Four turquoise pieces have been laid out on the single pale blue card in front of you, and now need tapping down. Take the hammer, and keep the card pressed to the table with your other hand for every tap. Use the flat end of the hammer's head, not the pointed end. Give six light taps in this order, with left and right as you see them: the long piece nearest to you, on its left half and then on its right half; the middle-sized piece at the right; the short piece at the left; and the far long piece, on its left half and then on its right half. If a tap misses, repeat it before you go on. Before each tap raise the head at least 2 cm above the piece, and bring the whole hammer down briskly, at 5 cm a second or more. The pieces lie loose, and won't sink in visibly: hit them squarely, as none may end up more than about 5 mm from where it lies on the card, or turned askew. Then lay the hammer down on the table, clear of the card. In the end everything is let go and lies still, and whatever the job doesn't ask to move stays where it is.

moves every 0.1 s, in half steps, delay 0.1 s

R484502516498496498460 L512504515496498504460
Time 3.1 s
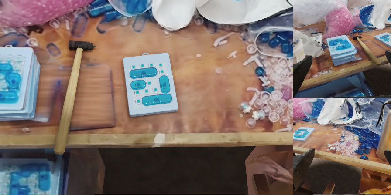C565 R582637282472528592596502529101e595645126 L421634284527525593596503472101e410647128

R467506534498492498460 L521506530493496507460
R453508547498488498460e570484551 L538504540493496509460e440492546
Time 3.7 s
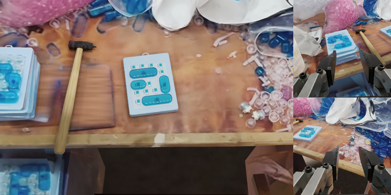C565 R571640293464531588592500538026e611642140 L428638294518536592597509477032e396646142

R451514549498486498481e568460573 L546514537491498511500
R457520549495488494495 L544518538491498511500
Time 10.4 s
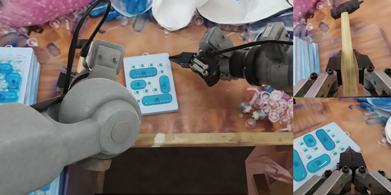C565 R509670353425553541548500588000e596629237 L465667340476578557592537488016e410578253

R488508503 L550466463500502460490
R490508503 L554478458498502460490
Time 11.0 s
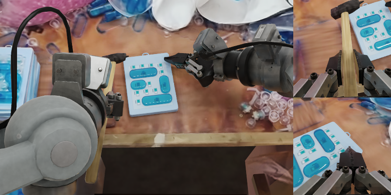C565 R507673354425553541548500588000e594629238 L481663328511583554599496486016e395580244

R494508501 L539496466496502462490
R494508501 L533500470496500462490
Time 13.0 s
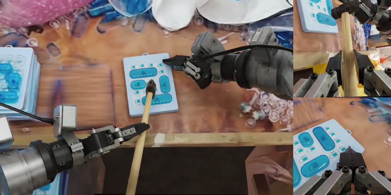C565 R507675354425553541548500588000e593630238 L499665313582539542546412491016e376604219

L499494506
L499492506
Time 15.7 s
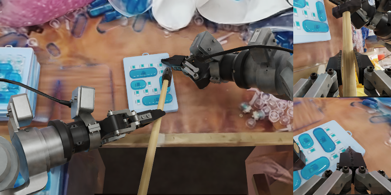C565 R506675354425552541548500588000e593630238 L506663320583540539546411492016e382610225

R504506500 L498558500
R504506500 L501572488
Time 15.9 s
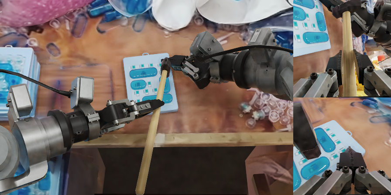C565 R506675354425552541548500588000e593630238 L505665323583539540546411491016e383610227

R504506500 L501516494
R504506500 L502458504e496498496
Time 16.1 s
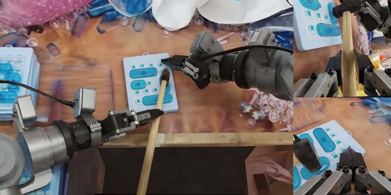C565 R506675354425552541548500588000e593630238 L505670321583540539546411492016e384612227

R504506500 L476452504498500500490e484492484
R504506500 L450464505
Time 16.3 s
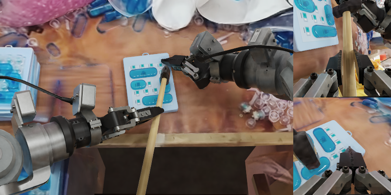C565 R506675354425552541548500588000e593630238 L505666322583540538546412493016e383611226

R504504500 L430490503496500500490
R504504500 L432492503
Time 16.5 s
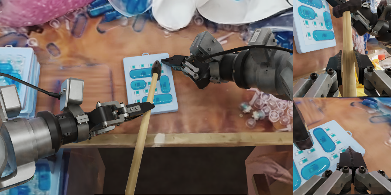C565 R506675354425552541548500588000e593630238 L499664322583541538546412493016e381610223

R504506500 L458522502
R504506500 L484558498
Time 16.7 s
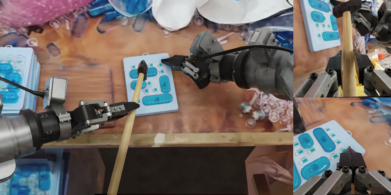C565 R506675354425552541548500588000e593630238 L493663322583540538546411493016e379609221

R504504500 L501572488
R504504500 L503516494
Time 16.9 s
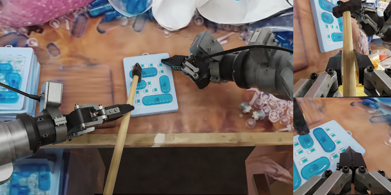C565 R506675354425552541548500588000e593630238 L492668322583540538546411493016e379610221

R504506500 L502458504
R504506500 L499450530498502500490
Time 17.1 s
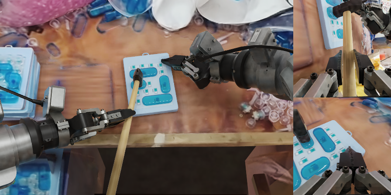C565 R506675354425552541548500588000e593630238 L492669321583541538546412494016e379610221

R504504500 L496456557498504500490
R504504500 L492512543
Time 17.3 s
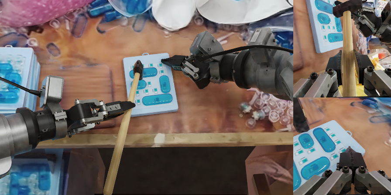C565 R506675354425552541548500588000e593630238 L492664324584541536546411494016e380609223

R504506500 L493552515
R504506500 L499574490
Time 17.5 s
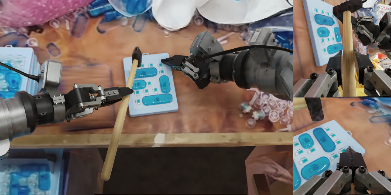C565 R506675354425552541548500588000e593630238 L491664329584541536546412494016e382609225

R504504500 L503520492
R504504500 L502460504
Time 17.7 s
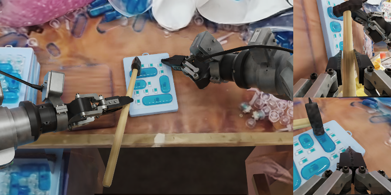C565 R506675354425552541548500588000e593630238 L491670328584542536546412494016e382611225

R504506500 L529450507498502500490
R504506500 L558456512498502498490e520482534
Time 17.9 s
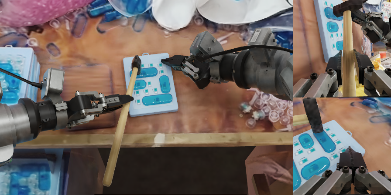C565 R506675354425552541548500588000e593630238 L492667328583543536547412495016e382610226

R504504500 L550510499e521498528
R504504500 L519554490
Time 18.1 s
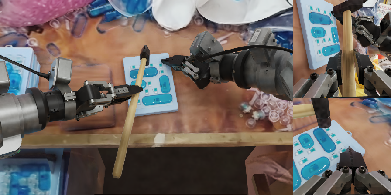C565 R506675354425552541548500588000e593630238 L497663329584542535546411495016e384609228

R504506500 L493578491
R504506500 L497530494
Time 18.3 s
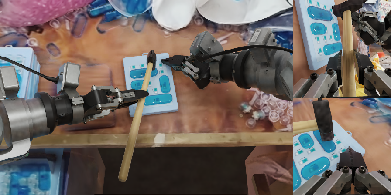C565 R506675354425552541548500588000e593630238 L498668329584542535546411495017e385610230

R504504500 L504486500
R504504500 L502474500
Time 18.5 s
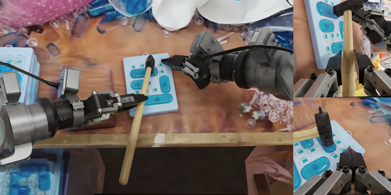C565 R506675354425552541548500588000e593630238 L498670329584542534546411496017e385611229

R504506500 L502470504
R504506500 L502476502
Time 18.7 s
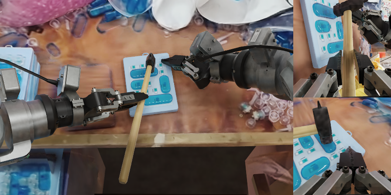C565 R506675354425552541548500588000e593630238 L498667329584543534547412496017e385610230

R504488500 L502478500e497476506
R504472500 L500476500e495472507
